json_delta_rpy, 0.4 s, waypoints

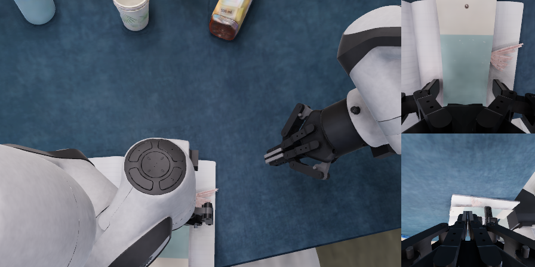R 324 -190 111, 2 71 -71, -100 2 0, 2. L 275 -1 21, 0 1 -100, -24 -97 -1, 80. Camera 109 -18 878, 34 -7 -94, -21 -98 0

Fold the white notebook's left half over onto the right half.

{"right": {"position": {"x": 0.0, "y": 0.2, "z": 0.2}, "rotation": {"roll": 0.1, "pitch": 0.0, "yaw": 0.0}, "grip": 0.00}, "left": {"position": {"x": 0.5, "y": 0.5, "z": 23.1}, "rotation": {"roll": -0.2, "pitch": 0.1, "yaw": 0.0}}}
